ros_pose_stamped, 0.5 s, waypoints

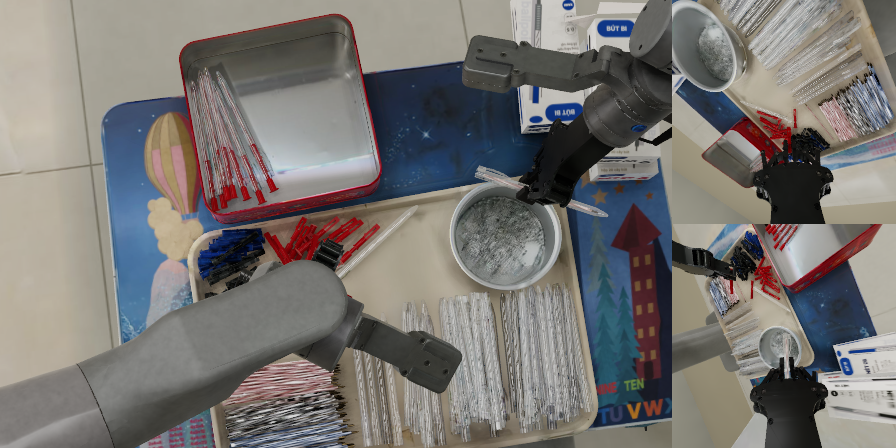R 341 -162 116, -23 39 -89, 87 -32 -37, 9. L 274 59 86, 18 -6 -98, -82 53 -19, 6. Camera 158 52 1198, 15 -2 -99, -11 -99 0
right_pose: {position: {x: 0.3409, y: -0.1624, z: 0.1157}, orientation: {x: -0.814, y: -0.532, z: -0.009, w: 0.236}}
right_gripper: {position: 0.0091}
left_pose: {position: {x: 0.2738, y: 0.0589, z: 0.0863}, orientation: {x: -0.477, y: 0.874, z: -0.073, w: 0.066}}
left_gripper: {position: 0.0060}

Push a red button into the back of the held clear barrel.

right_pose: {position: {x: 0.3405, y: -0.1625, z: 0.1155}, orientation: {x: -0.814, y: -0.531, z: -0.011, w: 0.236}}
right_gripper: {position: 0.0000}
left_pose: {position: {x: 0.3713, y: -0.0378, z: 0.1261}, orientation: {x: -0.565, y: 0.772, z: -0.222, w: 0.186}}
left_gripper: {position: 0.0000}
